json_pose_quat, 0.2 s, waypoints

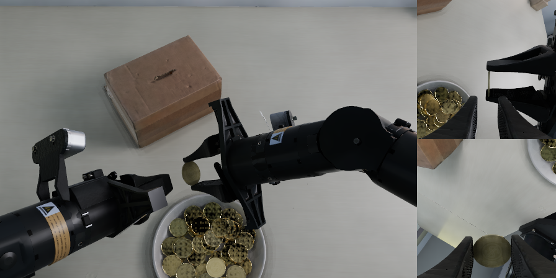R 191 11 210, 11 72 -68, -83 -31 -46, 32. L 156 63 245, 56 -59 -58, -10 -74 66, 17. Camera 4 -8 663, 47 2 -88, 3 -100 0
{"right": {"position": [0.191, 0.011, 0.210], "rotation": [0.372, -0.797, 0.455, 0.142], "gripper": 0.032}, "left": {"position": [0.156, 0.063, 0.245], "rotation": [0.352, 0.888, 0.059, 0.289], "gripper": 0.017}}

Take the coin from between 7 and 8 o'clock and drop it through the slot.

{"right": {"gripper": 0.030}, "left": {"position": [0.164, 0.052, 0.238], "rotation": [0.353, 0.888, 0.057, 0.289], "gripper": 0.018}}
